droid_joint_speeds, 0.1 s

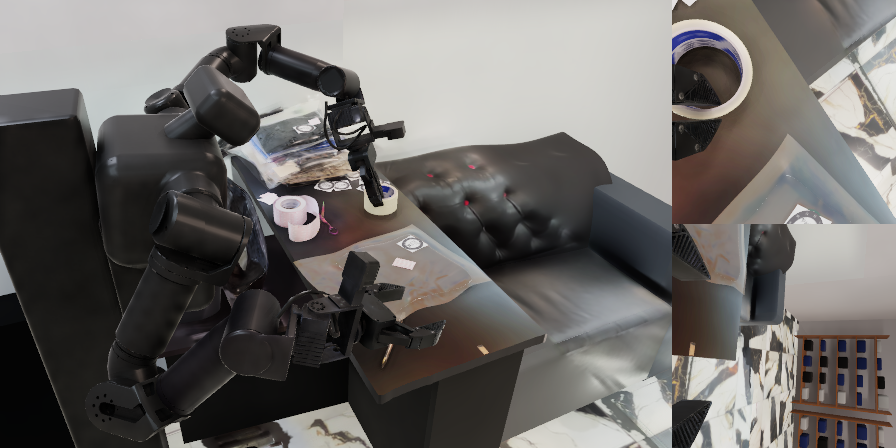R joints 27 -9 -51 -160 -32 56 35, 371 -331 165, 93 25 -26, 26 -97 1, 103. L joints 62 126 64 -101 123 56 25, 494 216 53, 30 -17 -94, -50 -87 -1, 13. Camera -24 -1018 844, 26 80 -54, 95 -30 0

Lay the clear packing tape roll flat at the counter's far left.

[0.00, 0.00, 0.00, 0.00, 0.00, 0.00, 0.00, 0.00, 0.07, -0.01, -0.02, -0.02, -0.07, -0.08, -0.01, 1.00]
